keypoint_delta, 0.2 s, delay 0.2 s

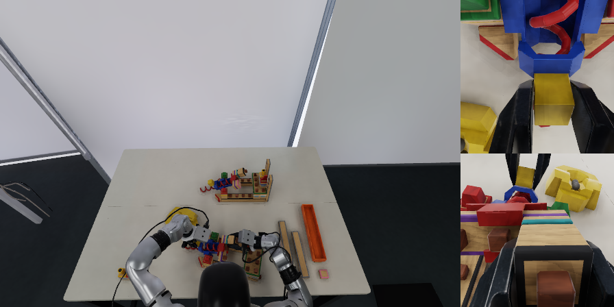R 0 894 346, -92 33 19, 14 -17 97, 31. L -138 937 351, 25 97 -6, -25 1 -97, 23. Camera 1015, 0 74 67, 100 0 0

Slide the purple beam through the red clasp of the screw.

R500500499498503484502498514 L499501500504500509499500490
